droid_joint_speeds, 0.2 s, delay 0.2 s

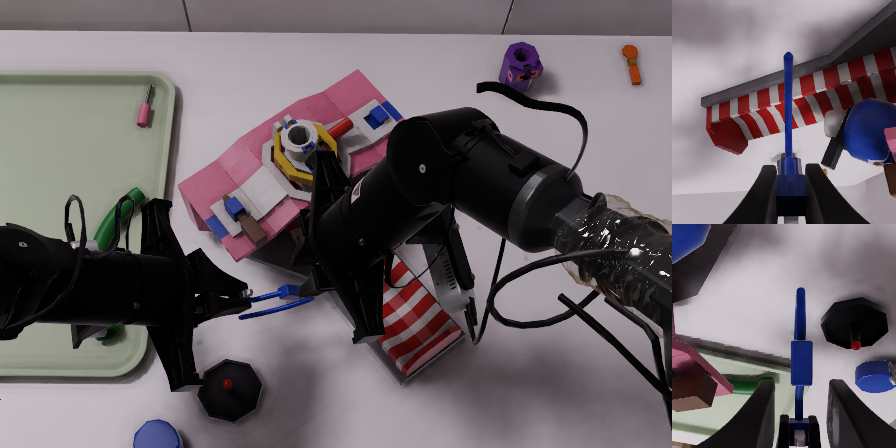R joints 41 109 -79 26 53 101, 261 33 149, -6 47 -88, -96 -26 -8, 22. L joints -18 87 -34 -71 33 -61, 247 101 129, 22 -63 -74, 97 24 8, 12. Camera -28 -8 864, 43 2 -90, 2 -100 -1

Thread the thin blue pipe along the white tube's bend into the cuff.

[0.02, 0.03, 0.07, 0.06, -0.14, -0.03, 0.78, 0.00, 0.00, 0.00, 0.00, 0.00, 0.00, 1.00]
